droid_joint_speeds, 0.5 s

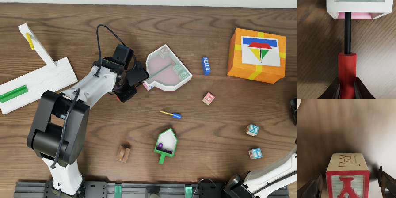R joints -44 117 73 -40 5 40, 266 -532 14, 1 -15 -99, -100 -10 1, 60. L joints -20 111 70 -38 8 32, 352 95 34, 12 -18 -98, -80 -59 1, 16. Camera 27 30 892, 33 -1 -95, 1 -100 2

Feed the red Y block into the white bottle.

[0.00, 0.00, 0.00, 0.02, -0.01, 0.00, 1.00, 0.03, 0.10, 0.14, -0.07, 0.00, 0.20, 1.00]
